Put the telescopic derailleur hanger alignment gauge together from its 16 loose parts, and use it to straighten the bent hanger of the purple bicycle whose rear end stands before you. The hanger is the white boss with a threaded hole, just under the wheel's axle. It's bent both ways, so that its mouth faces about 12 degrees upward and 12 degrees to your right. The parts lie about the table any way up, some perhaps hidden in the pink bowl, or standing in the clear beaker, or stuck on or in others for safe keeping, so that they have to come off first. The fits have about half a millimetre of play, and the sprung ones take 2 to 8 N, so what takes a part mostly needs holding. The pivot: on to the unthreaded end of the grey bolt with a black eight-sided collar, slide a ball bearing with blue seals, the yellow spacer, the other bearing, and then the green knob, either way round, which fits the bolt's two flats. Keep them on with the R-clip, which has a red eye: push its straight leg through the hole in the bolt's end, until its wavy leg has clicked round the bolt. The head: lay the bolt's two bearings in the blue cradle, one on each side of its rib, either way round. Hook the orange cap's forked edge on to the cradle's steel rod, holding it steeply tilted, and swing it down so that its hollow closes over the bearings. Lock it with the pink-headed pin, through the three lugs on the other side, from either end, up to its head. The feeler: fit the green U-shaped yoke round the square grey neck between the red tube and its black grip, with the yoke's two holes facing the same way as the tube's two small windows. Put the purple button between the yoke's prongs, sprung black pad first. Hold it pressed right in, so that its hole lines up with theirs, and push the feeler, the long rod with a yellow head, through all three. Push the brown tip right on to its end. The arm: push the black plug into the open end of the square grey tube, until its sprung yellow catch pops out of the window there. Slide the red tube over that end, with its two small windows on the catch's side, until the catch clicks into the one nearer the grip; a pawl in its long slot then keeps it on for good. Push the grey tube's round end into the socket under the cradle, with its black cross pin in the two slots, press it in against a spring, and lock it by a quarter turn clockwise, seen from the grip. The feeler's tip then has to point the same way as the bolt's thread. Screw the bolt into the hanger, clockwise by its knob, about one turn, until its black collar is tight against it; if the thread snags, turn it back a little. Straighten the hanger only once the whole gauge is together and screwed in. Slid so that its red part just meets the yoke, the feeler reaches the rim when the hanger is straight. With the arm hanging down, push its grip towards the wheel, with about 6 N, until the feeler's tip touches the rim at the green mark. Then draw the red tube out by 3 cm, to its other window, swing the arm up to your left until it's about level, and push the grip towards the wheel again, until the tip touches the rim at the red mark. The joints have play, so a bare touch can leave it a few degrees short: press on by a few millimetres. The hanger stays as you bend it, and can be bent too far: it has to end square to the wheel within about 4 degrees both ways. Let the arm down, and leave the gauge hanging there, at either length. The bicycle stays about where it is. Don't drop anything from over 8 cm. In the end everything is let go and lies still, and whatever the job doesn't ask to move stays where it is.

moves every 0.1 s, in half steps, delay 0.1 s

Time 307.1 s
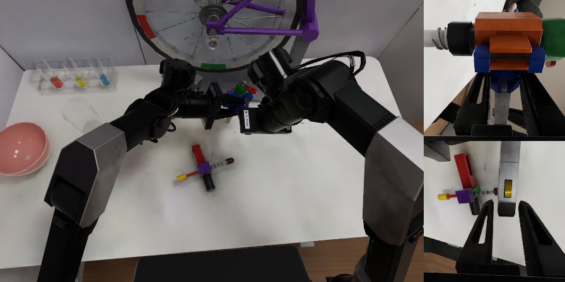C565 R522636321469593520595529512024 L519642340592535519528410533030

R503474488508498500512
R493484480512498499512
R470526458524494493520
R445560445536490492514
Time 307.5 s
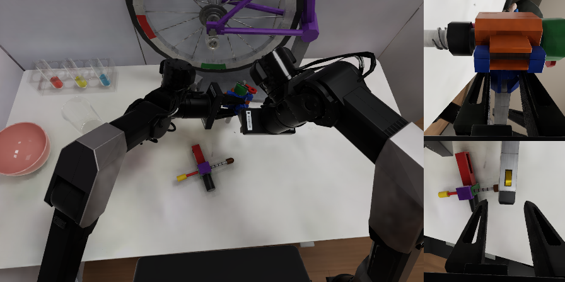C565 R522634319471592527595527513038 L519642340592535519528410533030

R432584422541484490515
R424592416545482488509
R422598412545482488505
R422604412541482486500
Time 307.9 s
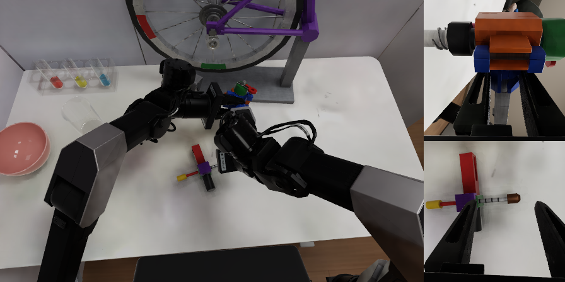C565 R510649310475581553596514524056 L519642340592535519528410533030

R438588429531482488500
R451580441521484487500
R476548467511492491500
R489526481500496494500
